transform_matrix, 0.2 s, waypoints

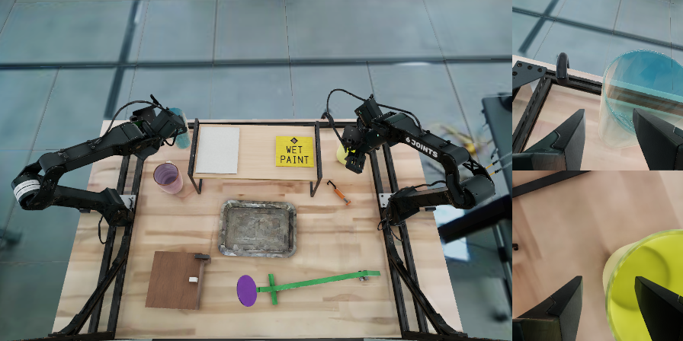R 205 -320 83, 13 30 -94, 93 -36 1, 36. L 258 317 176, 73 15 -66, 28 -96 9, 34. Camera -300 -7 1038, 42 1 -91, 0 -100 -1
right matrix: 0.334 0.934 0.126 0.205 0.883 -0.356 0.304 -0.320 0.329 0.010 -0.944 0.083; gripper: 0.036
left matrix: 0.620 0.277 0.734 0.258 0.248 -0.957 0.151 0.317 0.745 0.088 -0.662 0.176; gripper: 0.034

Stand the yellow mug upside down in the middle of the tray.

right matrix: 0.335 0.934 0.121 0.205 0.883 -0.356 0.304 -0.318 0.328 0.005 -0.945 0.082; gripper: 0.000
left matrix: 0.619 0.278 0.735 0.259 0.248 -0.957 0.153 0.317 0.745 0.088 -0.661 0.176; gripper: 0.035
